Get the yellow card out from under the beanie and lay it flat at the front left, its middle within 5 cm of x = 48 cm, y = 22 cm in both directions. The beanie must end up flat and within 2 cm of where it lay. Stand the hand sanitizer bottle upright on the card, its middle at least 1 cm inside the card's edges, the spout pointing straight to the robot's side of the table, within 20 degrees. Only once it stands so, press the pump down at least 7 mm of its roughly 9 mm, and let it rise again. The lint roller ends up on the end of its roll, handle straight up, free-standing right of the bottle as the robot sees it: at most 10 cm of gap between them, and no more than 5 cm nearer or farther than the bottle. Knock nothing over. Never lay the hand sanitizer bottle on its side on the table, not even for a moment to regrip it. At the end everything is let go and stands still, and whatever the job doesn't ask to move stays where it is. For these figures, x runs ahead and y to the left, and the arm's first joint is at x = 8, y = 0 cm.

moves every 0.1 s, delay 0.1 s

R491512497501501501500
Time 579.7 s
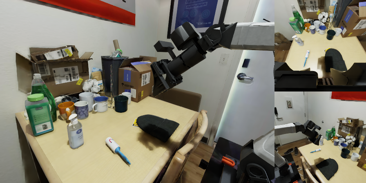C519 R524542365444567549565499576074

R482523494
R484525494
R484535494500503500500
R482540496500505500500
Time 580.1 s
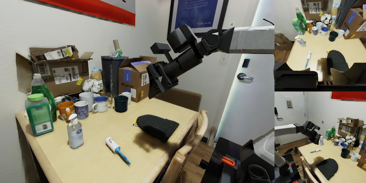C519 R519544363441564549563500577074

R477547494501506500500
R482539496500505500500
R482540498500506500495
R481541499501507501495
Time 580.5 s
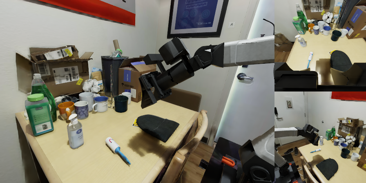C519 R513553360440562550564499577072

R477549495501506501500
R484544494500505499500
R486543495501506499500
R484541496502506501500
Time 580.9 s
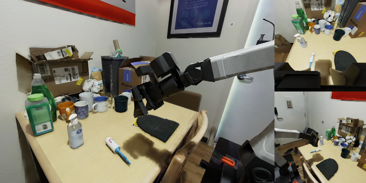C519 R506563357440560552566499576069

R479547493502506502500
R487543494500505500500
R488543494501506500500
R486541495502506501500
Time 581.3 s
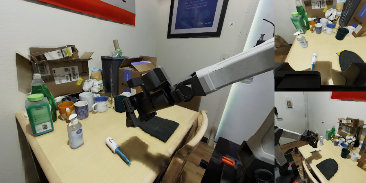C519 R499572355440558555567499574069

R483547491502506502500
R491543492501505500500
R495539494501505500495
R495532496502505501495
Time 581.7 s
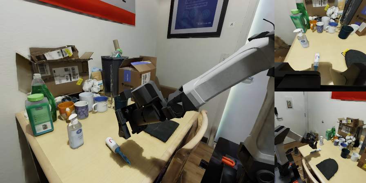C519 R493581352439555557568500573068

R494533495502505501500
R498535493501504499500
R502533494500504498500
R504529496500504498500
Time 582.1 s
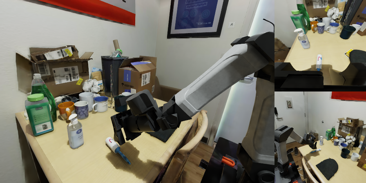C519 R488586351438551560570501572064

R506527497500504497500
R507528496500503496500
R508529495500503496500
R508529495500503496500
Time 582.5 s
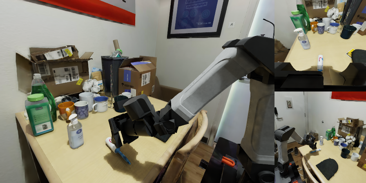C519 R486588351438549561571501571064

R509528495499503496500
R511526496499503495500
R512524497499502495500
R513523497499502495500
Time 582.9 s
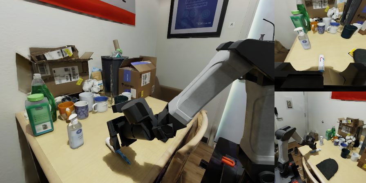C519 R484590350438548562571502570064

R513523497499502494500
R514524497499502494500
R514525497499502493500
R513522496499501494500
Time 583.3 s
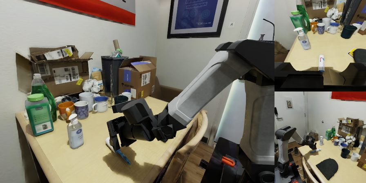C519 R485591350438548562572502570064

R509514498499501496500
R504504499
hold
hold
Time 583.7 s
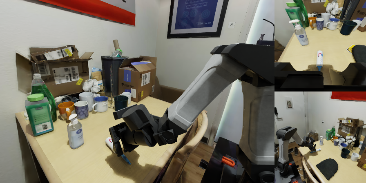C519 R488595349441551563573499569064

hold
R492506507
R485513514
R477518520
R469513525500500503500
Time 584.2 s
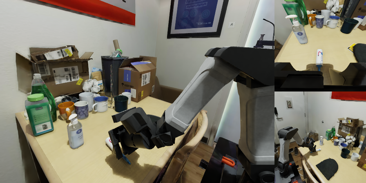C519 R487600350444554563573497568064

R469504523501500505500
R471500518501498506500
R478501510502497506500
R483504507501497505500
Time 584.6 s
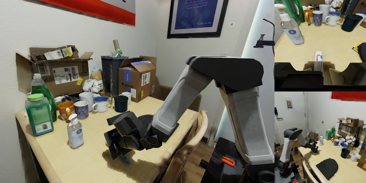C519 R482606355446554564575497566064

R487502506501497503500
R490501505501497502500
R492501504500497500500
R493501504500497500500
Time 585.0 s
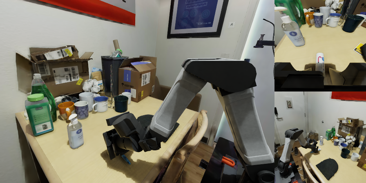C519 R480607356444551565575499566064

R494501504500497500460
R494501504500497500460
R496502504500498499460
R498501503500498499470
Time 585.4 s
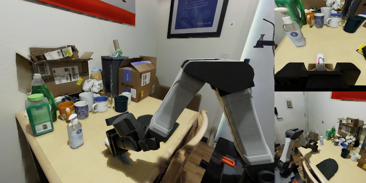C519 R479607356442551564574500567029

R500501501500499499472
R501501500500499499472
R501501499500500499472
R501490499
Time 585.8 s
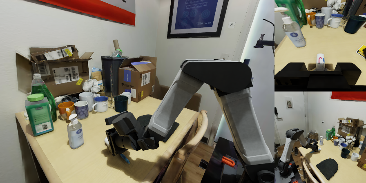C519 R478607357442551563573500568029

R501480499
R501469499
R501459499
R499455500
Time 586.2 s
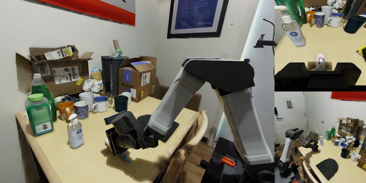C519 R480606357443554563573498568029

R495453501501500504490
R495463501501500505490
R497472501501500504490
R498479500501500503490
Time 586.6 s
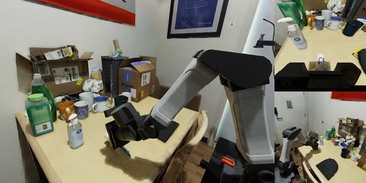C519 R479599357443554562573498568029

R497479500501500504490
R495477501501501505490
R494476501502501505490
R494478501502501505490
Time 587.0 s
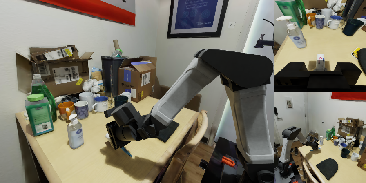C519 R480599357444555562573497569029

R494482501501501505490
R497491501501501503490
R499498500
hold
